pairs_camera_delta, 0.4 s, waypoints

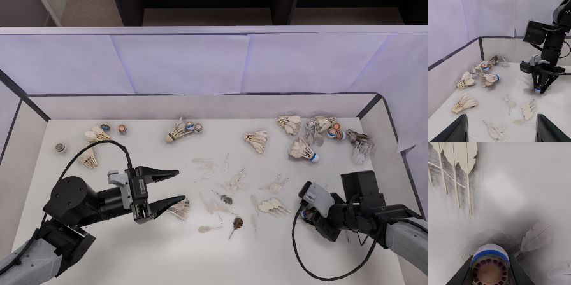R 256 197 737, -39 21 90, 59 -69 42, 24. L -79 88 561, 95 -24 19, 29 89 -36, 51. Camera 763, 0 -43 -90

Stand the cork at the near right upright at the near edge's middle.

R: position x=+2 y=-34 z=-85 rotation rx=-2.3 ry=-1.5 rz=+0.4 grip=-6 | L: position x=+4 y=+2 z=+1 rotation rx=-0.6 ry=+0.4 rz=-3.5 grip=-1
